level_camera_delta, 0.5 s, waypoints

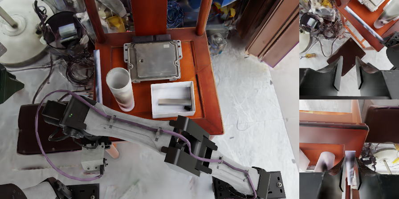R -169 784 185, 0 100 -1, -99 0 -12, 20. L -345 587 252, 50 64 58, 76 0 -65, 30. Camera 1274, -2 95 32, 100 2 0

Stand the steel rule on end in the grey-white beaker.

R458346481479518555480 L500500500500500500501
